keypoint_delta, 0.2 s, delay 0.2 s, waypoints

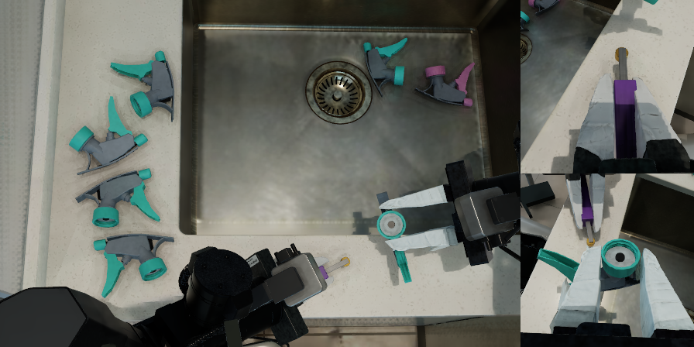R 188 757 144, -86 50 -12, -22 -16 96, 31. L 111 823 94, 79 46 40, 44 1 -90, 16. Camera 1063, 5 97 25, 100 -5 0

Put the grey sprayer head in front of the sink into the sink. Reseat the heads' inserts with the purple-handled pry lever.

R516529508466441539488458512 L531428477507479501524480473
